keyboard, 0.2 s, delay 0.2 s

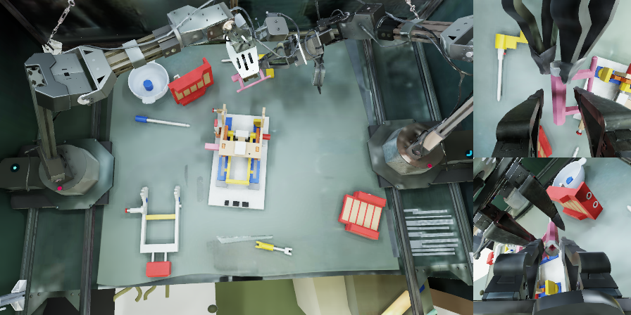R 62 702 443, -88 41 -24, 10 66 74, 18. L 31 711 433, 30 95 8, 26 0 -96, 35. Camera 861, -1 97 26, 100 1 0

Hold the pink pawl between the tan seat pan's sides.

R> x18 L> r1 z4
